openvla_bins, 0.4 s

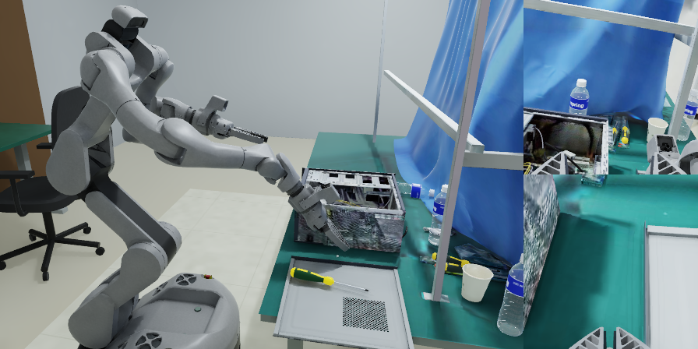R 264 228 1274, 65 74 19, -12 34 -94, 5. L -1 -116 1330, 94 31 -14, -21 18 -96, 58. Base. Camera 703, 0 -94 -34

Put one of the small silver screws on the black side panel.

123 134 111 128 128 128 0 128 128 128 128 128 128 127 128 128 128
